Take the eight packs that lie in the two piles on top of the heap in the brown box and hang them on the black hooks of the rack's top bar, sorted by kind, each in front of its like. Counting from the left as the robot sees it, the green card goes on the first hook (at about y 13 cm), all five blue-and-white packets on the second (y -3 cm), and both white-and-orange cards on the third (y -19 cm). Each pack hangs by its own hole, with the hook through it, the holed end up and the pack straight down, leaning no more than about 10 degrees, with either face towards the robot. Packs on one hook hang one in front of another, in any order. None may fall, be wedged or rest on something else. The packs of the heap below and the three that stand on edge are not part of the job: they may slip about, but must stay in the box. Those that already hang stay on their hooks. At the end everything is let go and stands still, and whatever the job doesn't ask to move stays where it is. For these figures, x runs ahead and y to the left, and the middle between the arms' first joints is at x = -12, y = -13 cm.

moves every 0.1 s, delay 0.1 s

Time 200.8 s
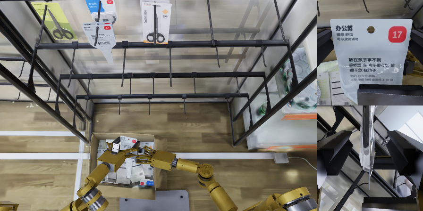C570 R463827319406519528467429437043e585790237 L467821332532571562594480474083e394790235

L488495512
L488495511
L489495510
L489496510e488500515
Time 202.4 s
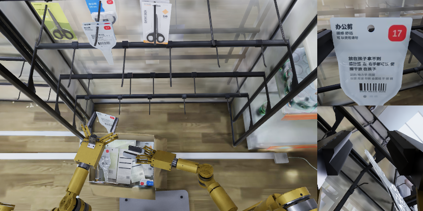C570 R463827319406519528467429437043e585790237 L449771350526515595596499474083e375790231

L524450503514492499490e545502506
L528449503513492498490
L529449502513492498490
L530448502513492498490
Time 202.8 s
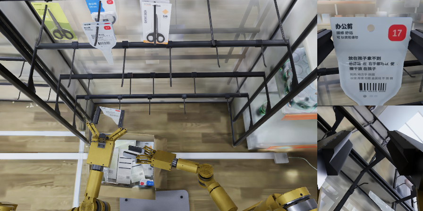C570 R463827319406519528467429437043e585790237 L459751350514495599599502486083e392790235

L528447503511492498490e549489538
L526445504509492498490e549484544
L521439507503494498490
L514439510496495498490
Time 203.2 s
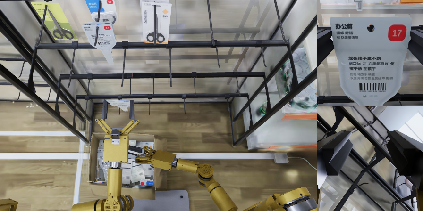C570 R463827319406519528467429437043e585790237 L468729353501488599600501500083e414778259

L507439512489497497490e545420634
L507426512489499499490e537371648
L501418510490499500490e526345620
L494411508490498501490e515337585
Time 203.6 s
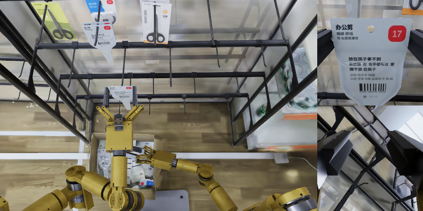C570 R463827319406519528467429437043e585790237 L470713359498509600600498502083e427746291

L491429503496497502490e506386546
L487431499499498501490e500412522
L487436500498500500490
L486436500
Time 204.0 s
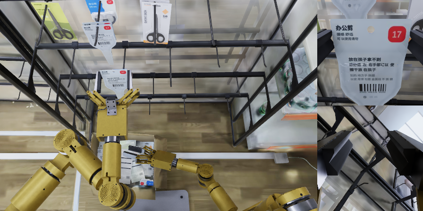C570 R463827319406519528467429437043e585790237 L466687360497515599600500503083e429709305

L485438500499499499490
L485441500498499499490
L484440499498500499490
L490463499e489464497
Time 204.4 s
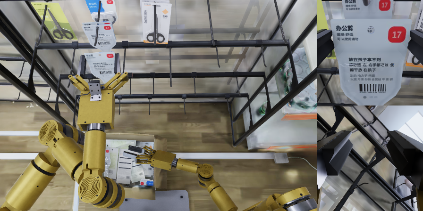C570 R463827319406519528467429437043e585790237 L461667360496518598600501504083e427692306

L496486499e493484499
L498497500
hold
hold
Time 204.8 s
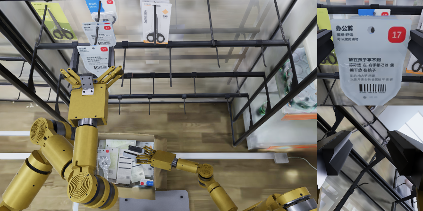C570 R463827319406519528467429437043e585790237 L460664360496518598600500504083e425686305

L501500501
L501501502
L500501502
L500501502e489488502
L500501502e486485502
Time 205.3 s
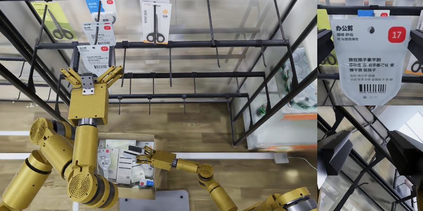C570 R463827319406519528467429437043e585790237 L460665361496519598600500504083e423684305

L497496503
L499498502
L500500502
L500501503e488487501
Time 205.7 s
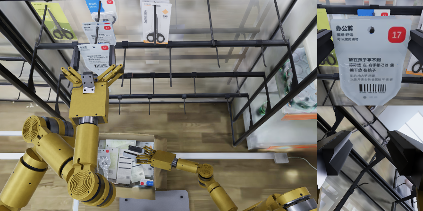C570 R463827319406519528467429437043e585790237 L460665362497519598600500504083e420681306

L500501503e486484501
L496496503
L498499502
L499501502
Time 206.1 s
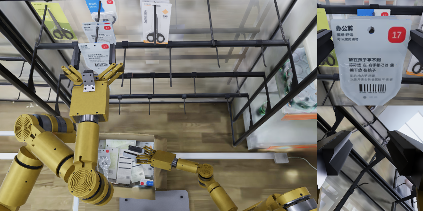C570 R463827319406519528467429437043e585790237 L460664363496518598600500504083e417677306

L500501502e489487499
L500501502e487483498
L496496503
L499499503
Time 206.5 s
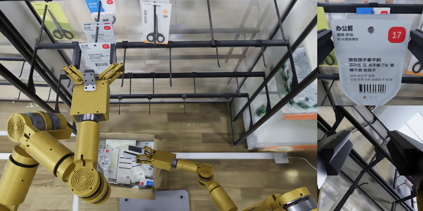C570 R463827319406519528467429437043e585790237 L460665364496518598600500504083e414674306

L500501502
L500501502e491488498
L499501502e489486497
L497496502
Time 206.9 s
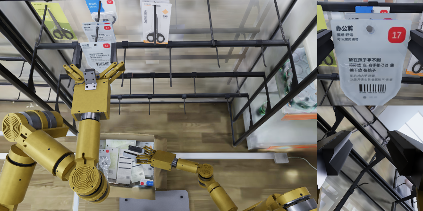C570 R463827319406519528467429437043e585790237 L460666364496519598600500504083e412672306

L499499502
L500501502
L499501503e492490497
L499501503e491488497
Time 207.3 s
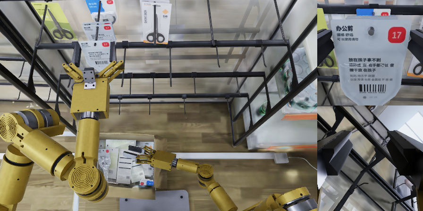C570 R463827319406519528467429437043e585790237 L461666365497519598600500504083e411670305

L497498503
L499500502
hold
L500501502
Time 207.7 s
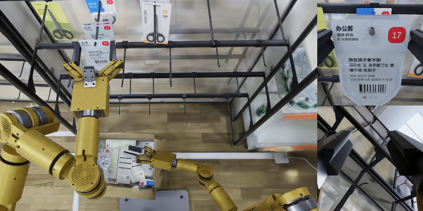C570 R463827319406519528467429437043e585790237 L460666366496518598600500504083e408668305

L500501503e494492497
L500501503e493490496
L498498502
L499500502
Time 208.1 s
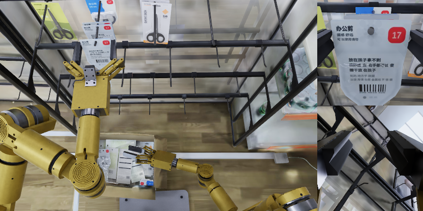C570 R463827319406519528467429437043e585790237 L460666367496518598600500504083e407666304

L499501502
L499501502
hold
hold
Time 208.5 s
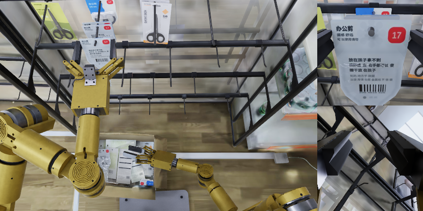C570 R463827319406519528467429437043e585790237 L460666367496518598600500504083e407666305

hold
hold
L500500500500500500514
L500500500500500500509
L500500500500500500507
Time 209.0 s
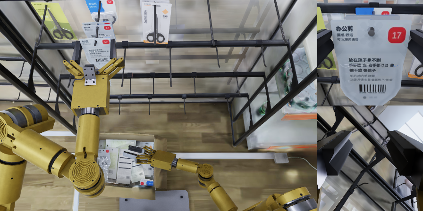C570 R463827319406519528467429437043e585790237 L460666367496518598600500504088e407666305

hold
hold
hold
hold
